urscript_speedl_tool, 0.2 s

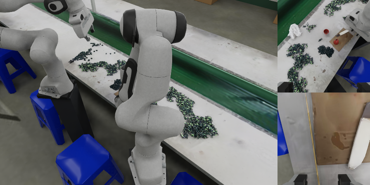R -50 903 757, 4 100 -5, 80 0 60, 38. L -277 564 988, 26 96 -1, -9 1 -100, 78. Camera 941, 0 73 69, 100 1 0

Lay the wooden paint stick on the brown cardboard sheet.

speedl(in_tool([-0.013, -0.014, 0.027, -0.01, -0.03, -0.11]), a=5) # right
rq_move(132) # right
speedl(in_tool([0.000, 0.000, 0.000, 0.00, 0.00, 0.00]), a=5) # left
rq_move(1) # left
